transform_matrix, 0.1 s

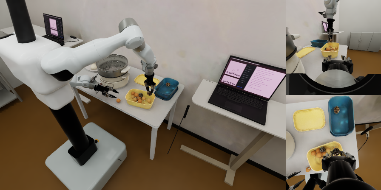R 522 -377 120, 6 -2 -100, -7 -100 2, 38. L 369 -141 81, 33 -89 -31, -94 -35 0, 57. Camera -252 -836 913, 61 42 -68, 57 -82 0
right matrix: 0.996 -0.066 0.057 0.522 -0.065 -0.998 -0.019 -0.377 0.058 0.016 -0.998 0.120; gripper: 0.038
left matrix: 0.104 -0.939 0.329 0.369 -0.292 -0.345 -0.892 -0.141 0.951 -0.003 -0.310 0.081; gripper: 0.057

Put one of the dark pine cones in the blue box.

right matrix: 0.993 -0.041 0.112 0.554 -0.037 -0.999 -0.034 -0.391 0.113 0.030 -0.993 0.121; gripper: 0.027
left matrix: 0.104 -0.938 0.329 0.369 -0.291 -0.345 -0.892 -0.141 0.951 -0.002 -0.309 0.081; gripper: 0.058
